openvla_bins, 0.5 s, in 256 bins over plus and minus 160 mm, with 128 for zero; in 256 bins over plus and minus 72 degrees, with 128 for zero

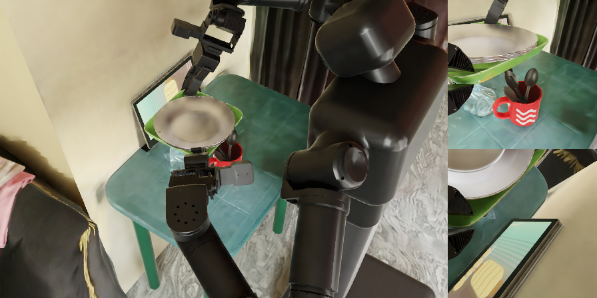R -104 -167 1383, -47 73 50, -19 -64 75, 16. L -56 22 1212, 2 -24 97, 10 97 24, 15. Camera 1138, 0 -66 -75

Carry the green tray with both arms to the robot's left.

102 155 104 128 127 127 0 106 155 104 127 126 126 0
